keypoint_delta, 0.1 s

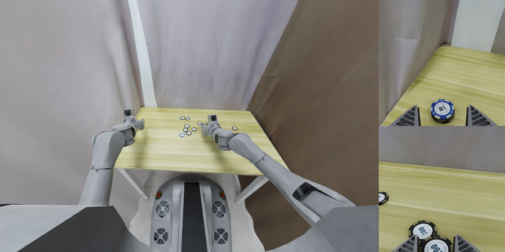R 119 541 609, -14 50 85, 99 0 16, 36. L -345 490 578, -26 50 83, 95 0 30, 51. Base. Camera 571, 1 68 74, 100 -1 0

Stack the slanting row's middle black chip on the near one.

R505495502511500502491500498 L500500500504500501495500499 B500500500
